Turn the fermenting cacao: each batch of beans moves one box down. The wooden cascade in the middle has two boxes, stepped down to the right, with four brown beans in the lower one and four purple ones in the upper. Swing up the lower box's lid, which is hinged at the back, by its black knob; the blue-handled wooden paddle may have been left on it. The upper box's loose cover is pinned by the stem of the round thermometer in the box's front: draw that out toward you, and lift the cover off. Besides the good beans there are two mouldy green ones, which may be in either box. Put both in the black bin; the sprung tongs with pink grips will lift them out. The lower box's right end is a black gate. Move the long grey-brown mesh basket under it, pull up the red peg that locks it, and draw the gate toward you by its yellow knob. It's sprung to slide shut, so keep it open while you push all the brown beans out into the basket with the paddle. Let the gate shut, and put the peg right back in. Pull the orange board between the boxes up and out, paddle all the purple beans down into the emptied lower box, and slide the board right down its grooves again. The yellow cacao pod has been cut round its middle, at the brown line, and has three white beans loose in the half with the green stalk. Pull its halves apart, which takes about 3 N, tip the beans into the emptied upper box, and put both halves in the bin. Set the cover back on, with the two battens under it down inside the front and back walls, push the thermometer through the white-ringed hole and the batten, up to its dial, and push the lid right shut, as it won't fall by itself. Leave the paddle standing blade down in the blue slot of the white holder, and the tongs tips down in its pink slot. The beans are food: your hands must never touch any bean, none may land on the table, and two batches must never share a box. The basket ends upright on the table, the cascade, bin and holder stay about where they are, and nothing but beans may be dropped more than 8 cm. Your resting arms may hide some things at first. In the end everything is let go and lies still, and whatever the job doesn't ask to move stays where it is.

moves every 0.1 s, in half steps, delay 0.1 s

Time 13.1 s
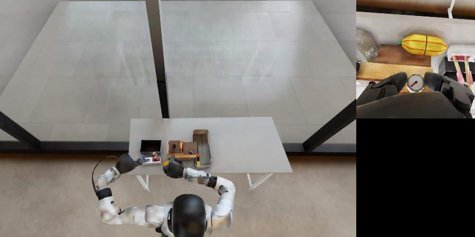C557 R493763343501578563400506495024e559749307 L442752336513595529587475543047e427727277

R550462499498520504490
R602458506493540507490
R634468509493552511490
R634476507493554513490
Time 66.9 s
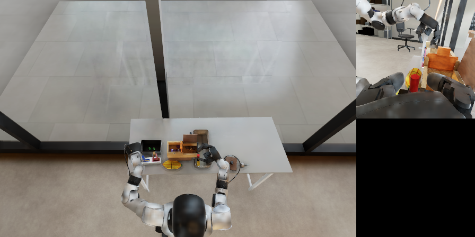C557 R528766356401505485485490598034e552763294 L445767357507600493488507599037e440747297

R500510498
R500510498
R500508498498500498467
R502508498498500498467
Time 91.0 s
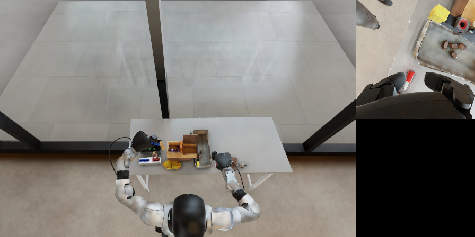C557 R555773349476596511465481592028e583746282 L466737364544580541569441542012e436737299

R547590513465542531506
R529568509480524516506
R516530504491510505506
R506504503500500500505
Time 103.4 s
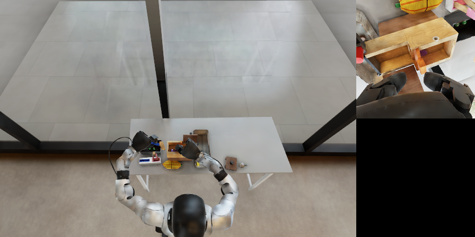C557 R508750362484578560405472511025e563748307 L466737364544580541569441542012e436737299

R468520519570492439505
R482512516546496462505
R497502514524500482505
R505494511508504499505
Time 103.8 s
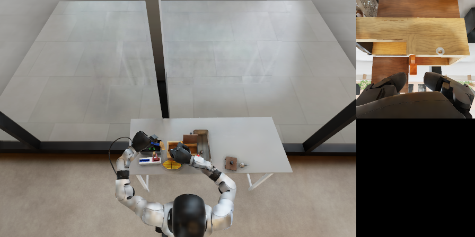C557 R502754364500557582400501499025e560747309 L466737364544580541569441542012e436737299

R505490509504504502505
R505488509504504504505
R503490508502504504505
R505490509502504502505
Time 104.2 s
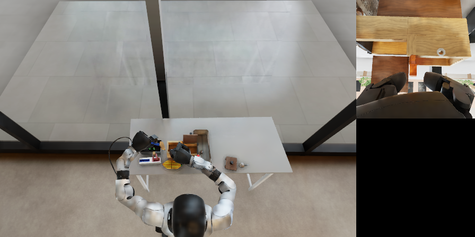C557 R502754364501555583400502500025e560747309 L466737364544580541569441542012e436737299

R504494504502502502505
R502496502502500500505
R502498502500500500505
R502500500500500500505
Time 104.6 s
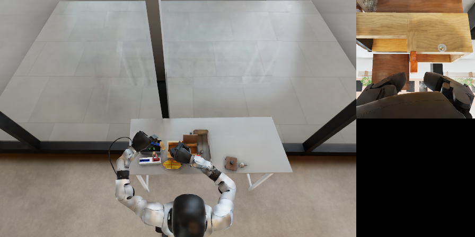C557 R502753365501555584400501501025e560747309 L466737364544580541569441542012e436737299

R502500500500500500505
R500500500500500500505
R500500500500500500505
R500500500500500500505
R499512506500500500505
R501526514500500500505
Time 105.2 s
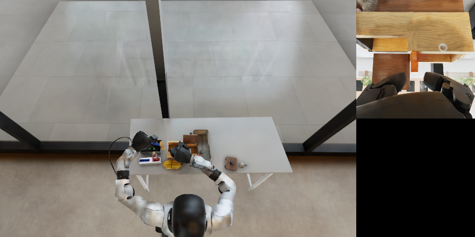C557 R503753365501554584400501501025e559747309 L466737364544580541569441542012e436737299

R502536520500500500505
R502540520498500498505
R501528512498500498505e495494506
R502516504498500500505e500492504
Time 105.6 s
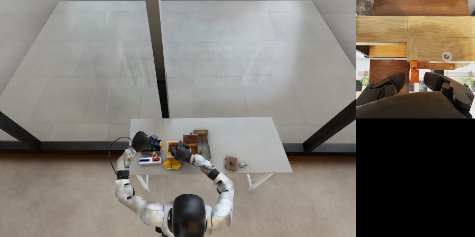C557 R503758368501554584400501501025e558747309 L466737364544580541569441542012e436737299

R498506498500500502473
R498504500500500502473
R498504500498500500483
R498506498498500500492
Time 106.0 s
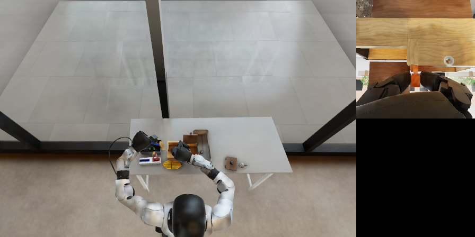C557 R503759369501554584400501501011e558747310 L466737364544580541569441542012e436737299

R498504498498500500492
R498504498498500498492
R498500502
R499496506
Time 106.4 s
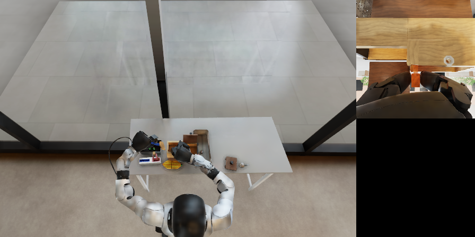C557 R503759369501554584400501501011e558746310 L466737364544580541569441542012e436737299

R499488506
R499480506
R500468504
R500458504e509472511
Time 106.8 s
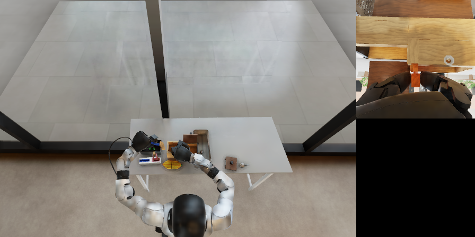C557 R503758369502556583400503501011e558745311 L466737364544580541569441542012e436737299

R500446502506500505492e511468511
R498450500504500504492
R500456496
R501458494
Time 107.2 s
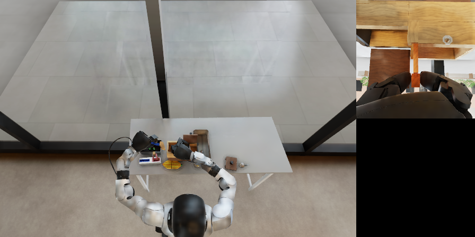C557 R503751369502555583400502501011e559741312 L466737364544580541569441542012e436737299

R500468498
R502478502
R504486504
R502486504
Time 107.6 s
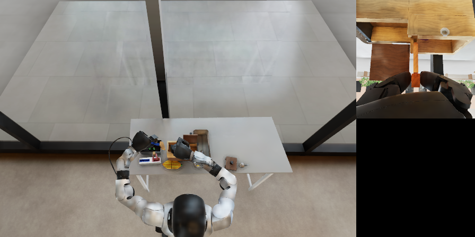C557 R503749368501556583400502500011e560739313 L466737364544580541569441542012e436737299

R504486504
R504486504
R502490502
R500494502
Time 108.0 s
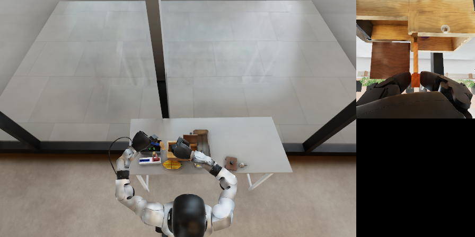C557 R503747368501555583400502500011e560739313 L466737364544580541569441542012e436737299

R502496502
hold
hold
hold
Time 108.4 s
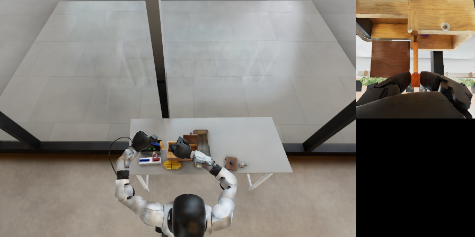C557 R503747369501555584400501501011e561740311 L466737364544580541569441542012e436737300

hold
R544500486509514529492 L527512511486496497490
R587500470516526558492 L552522523473492493490
R613490457526532579492 L571528531465490491490
R609472456532532584492 L571530533463488490490
R615470459534534582492 L544522520476492496490
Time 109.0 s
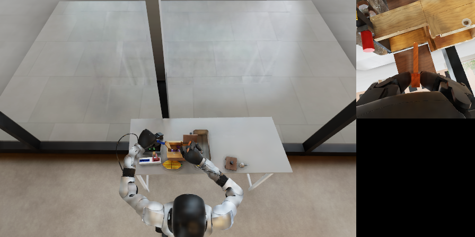C557 R519750364498550587407467516011e568750300 L475741368546583531564445554012e439739303

R619476459532534582492 L519510508488496499490
R621482458530534581492 L506502501
R621486456528534583492 L506498501
R575490469517520554492 L506496501
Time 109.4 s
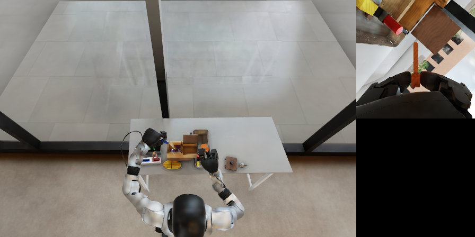C557 R540747357498531595439424524011e569760285 L478743370546585525561449560012e442740306

R532496485508508525492 L506496499
R499500494 L506498499
R493508493 L504500498
R488510495
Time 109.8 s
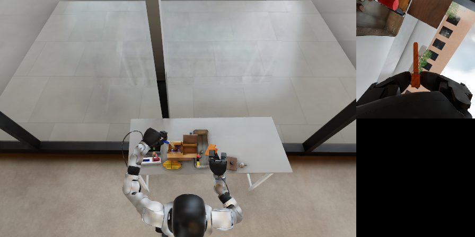C557 R548745355501525597456413523011e568762281 L479743369546585525562449560012e442740306

R488510495
R490508495
R492506495
R494502497
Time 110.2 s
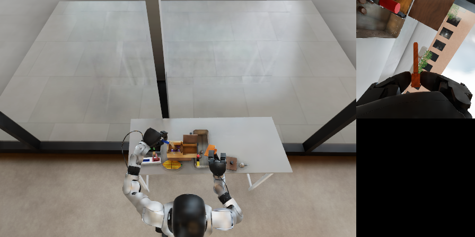C557 R548746354500526597456413523011e568762280 L479743369546585525562449560012e442740306

hold
hold
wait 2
L508500501500502516490
L516498500501502532490
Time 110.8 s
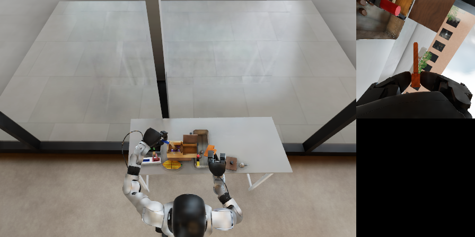C557 R547746354499526597455414523011e568763280 L479743369546585525562449559012e442739306

L520498500502502544490
L518500502501500546490
L514500503501500546490
L514502503501498546490
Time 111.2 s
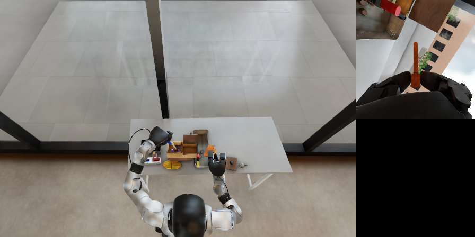C557 R547746354499526597455414523011e568763280 L484742369525593525574464556012e444736309

L516502502501500546490
L516502502501500546490
L516502502503500547490
L516506504503500547490
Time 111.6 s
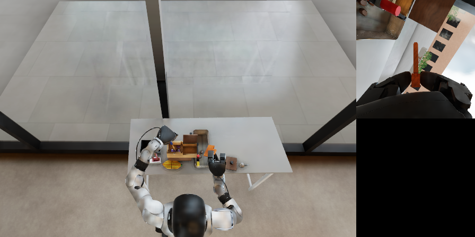C557 R547746354499526597455414523011e568763280 L488742369500597526583485554012e447732313

L510514503502510538490
L502520504501520532490
L491518505500530520490
L489510505499538510490
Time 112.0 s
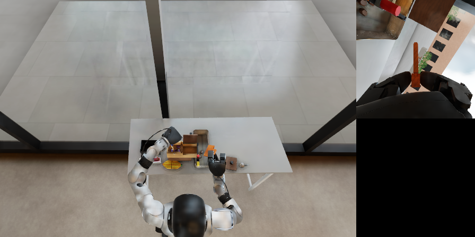C557 R547746354499526597455414523011e568763280 L490744369482594529589503546012e450729316

L485506505498542504490
L486506503496542502490
L484508502496542502490
L484510502496542502490
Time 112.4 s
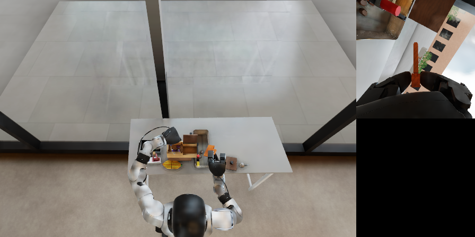C557 R547746354499526597455414523011e568763280 L489745369487594533597506522012e451725317

L486524501496528504490
L486536499496512504490
L508526499
L532510501
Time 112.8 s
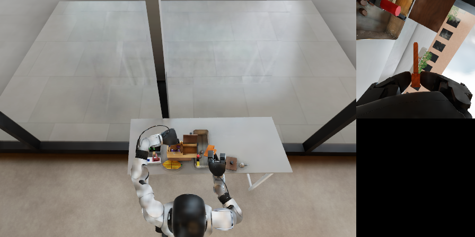C557 R547746354499526597455414523011e568763280 L487749369491594532600508506012e454723319

L548500503
L550496503
L548494503
L548494503
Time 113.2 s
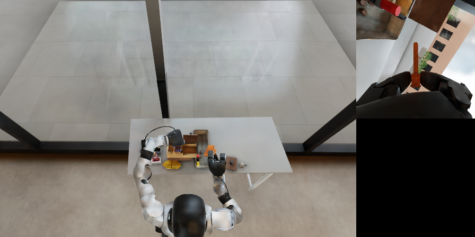C557 R547746354499526597455414523011e568763280 L495751369490594533599509505012e457725320

L550492503
L550492503
L550492503
L550492503
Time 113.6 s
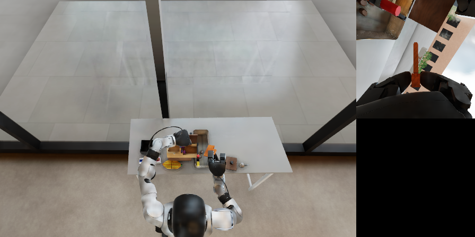C557 R547746354499526597455414523011e568763280 L504751369491594532600508505012e462726321

L530494505
L509494507
L487470507501496490490
L480444504502498480490
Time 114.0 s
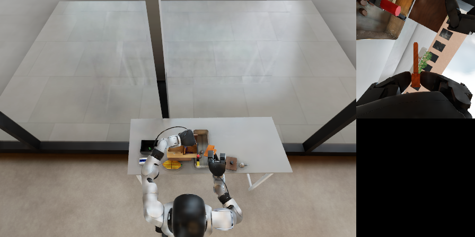C557 R547746354499526597455414523011e568763280 L509750369492594533600507505012e464725322

L466432499501494470490
L456434496501492466490
L442456492500484462490
L433474489500480462490
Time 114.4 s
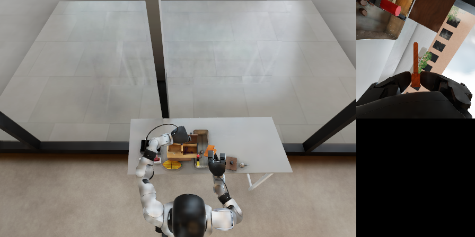C557 R547746354499526597455414523011e568763280 L500741368507594532599489511012e456726319

L431480489502476462490
L433476489504476460490
L431474491504476460490
L429476491504476460490
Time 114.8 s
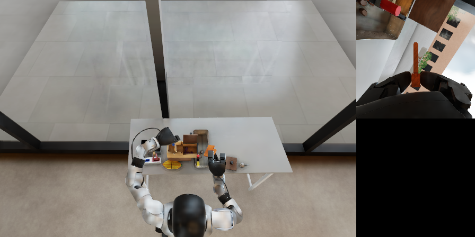C557 R547746354499526597455414523011e568763280 L488741366520593532593472525012e445731312

L433476491504478462490
L440478494503480466490
L450478497505482472490
L468482499504488482490
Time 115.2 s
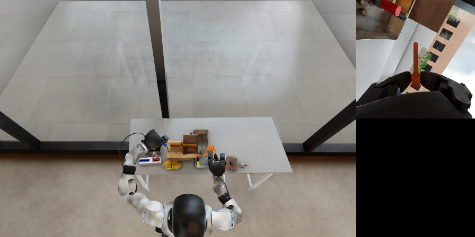C557 R547746354499526597455414523011e568763280 L477740365533587536581454536012e438735304

L472484499503490486490
L472486499501492488490
L470490499501490488490
L472492499501490488490
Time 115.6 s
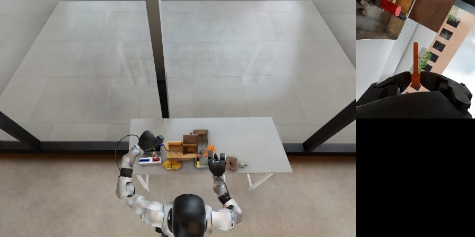C557 R547746354499526597455414523011e568763280 L473738364538584538575448540012e436735301

L474494499501492490490
L476492500501492490490
L476492500501492490490
L476494500501492492490
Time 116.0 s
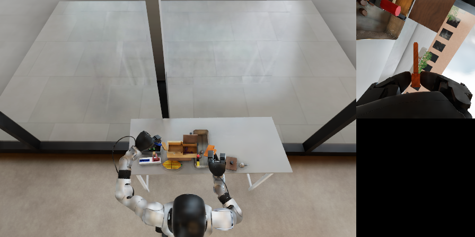C557 R547746354499526597455414523011e568763280 L469738364542582539571444543012e435736299

L482492502501494494490
L486494503500494496490
L490494503
L490494501
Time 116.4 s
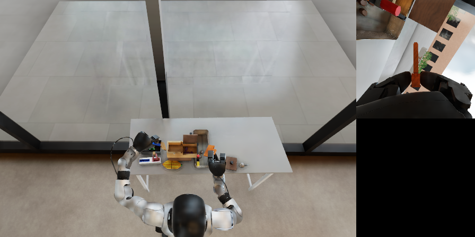C557 R547746354499526597455414523011e568763280 L468738363543581540568442544012e435736298

L492494501
L492496501
L494498501
L496498502
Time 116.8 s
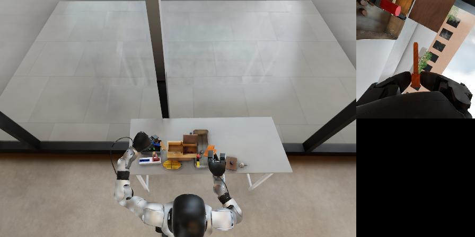C557 R547746354499526597455414523011e568763280 L467737363543581541568441544012e435736298

L496500502
hold
hold
hold
hold
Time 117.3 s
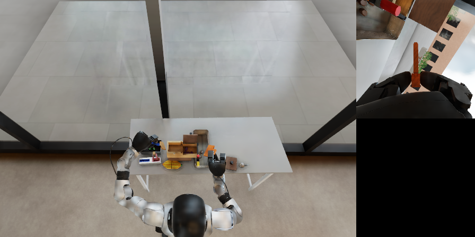C557 R547746354499526597455414523011e568763280 L467737364543580541567441545012e434735297

L477504484485472505490
L453510465471444509490
L446506455465426513490
L452496457467422511490
L446500459467420511490
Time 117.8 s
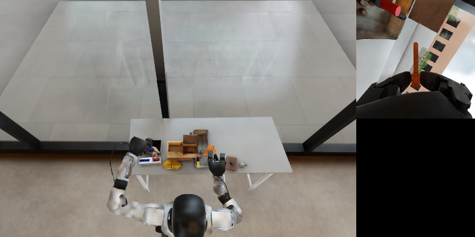C557 R547746354499526597455414523011e568763280 L458741358524590536551457575012e430732288

L440508460465418511490
L433530467463416510490
L430552473461416512490
L440592500467432511490
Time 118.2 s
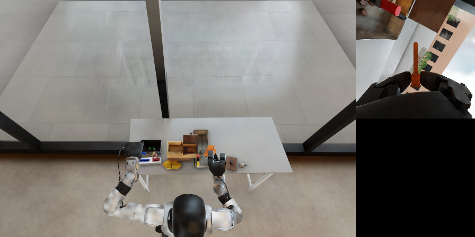C557 R547746354499526597455414523011e568763280 L449743352504598521511478597012e429727286

L451622523473448511490
L465618525483468510490
L472592515491482511490
L481546506499492510490
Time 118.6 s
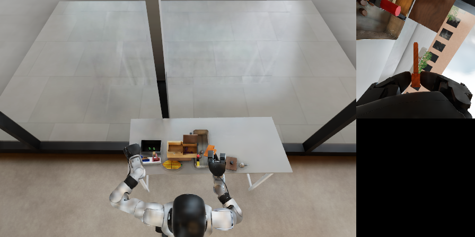C557 R547746354499526597455414523011e568763280 L443761354498600506484494598012e432733294

L491518505501498508490
L496500504503500506490
L498498504
L498498504
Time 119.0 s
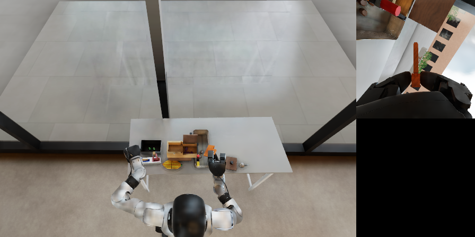C557 R547746354499526597455414523011e568763280 L441766355496600504482495598012e433735294

L498498504
hold
hold
hold
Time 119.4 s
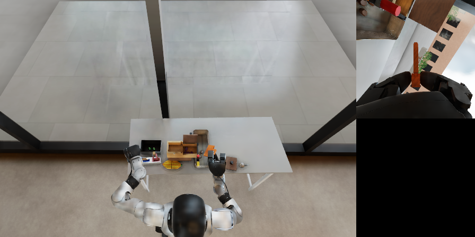C557 R547746354499526597455414523011e568763280 L441765355494600506482493598012e433735294

hold
L500504500
L502510498500500504490
L502512498
L502514498499500506490
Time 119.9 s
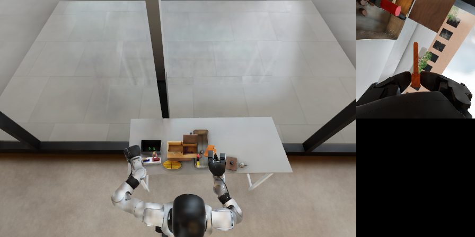C557 R547746354499526597455414523011e568763280 L441766355493600506482493598012e433736294

L504512500499500508490
L506512501497498512490
L508510503497498512490
L508512501495498512490
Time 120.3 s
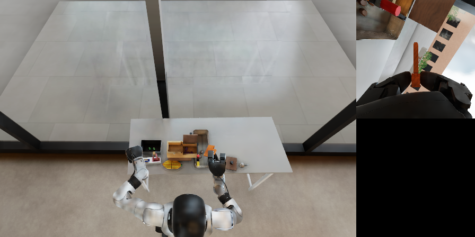C557 R547746354499526597455414523011e568763280 L442768355488599505482492598012e434737296

L504510500497500508490
L500506500
hold
hold
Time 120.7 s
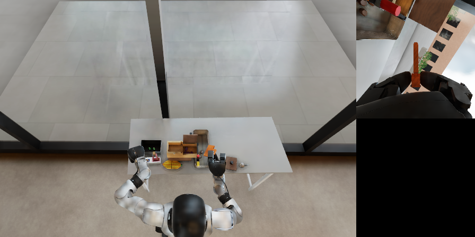C557 R547746354499526597455414523011e568763280 L443770355484599504482493598012e436738299

hold
L506508503495498512490
L514516505490498521490
L515522508486498525490
L514526505486498525490
L506518503488498515490
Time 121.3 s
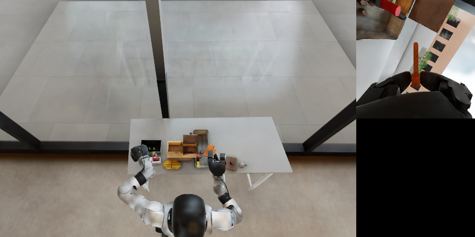C557 R547746354499526597455414523011e568763280 L445772357474596499482496598012e438738302

L500510498495498508490
hold
hold
hold
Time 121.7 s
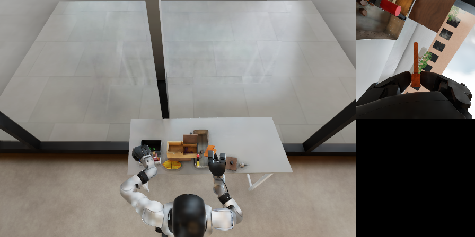C557 R547746354499526597455414523011e568762280 L446774357469595497482498598012e440738305

hold
R470476479498494478492 L500500500498500500525
R438452458496488457492 L502500500498500500525
R402448472496482435492 L502500500498500500518
R386462499497480425492 L502498502500500500513
